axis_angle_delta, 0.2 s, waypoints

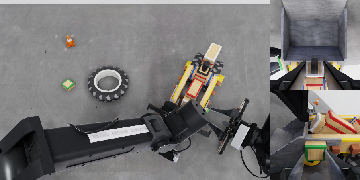R 301 -217 72, 59 77 -23, 75 -42 52, 31. L 300 -138 95, 64 -34 -69, 48 88 1, 27. Camera -3 2 716, 51 0 -86, 1 -100 1

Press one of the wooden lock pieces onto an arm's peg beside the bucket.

right gripper: 0.0
left position: -1.2 0.9 1.4; rotation: -0.02 0.30 0.95 1.5; gripper: 5.8
